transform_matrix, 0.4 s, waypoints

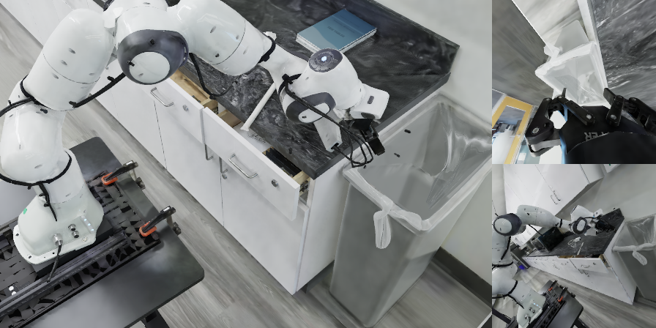R 712 -349 57, 46 -21 -86, 42 91 1, 87. Camera -106 -845 1008, 40 51 -76, 79 -62 0
matrix: -0.783 0.418 0.461 0.712 0.363 0.909 -0.207 -0.349 -0.506 0.006 -0.863 0.057; gripper: 0.087

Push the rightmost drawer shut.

matrix: -0.969 0.143 0.201 0.539 0.135 0.989 -0.052 -0.245 -0.206 -0.023 -0.978 0.061
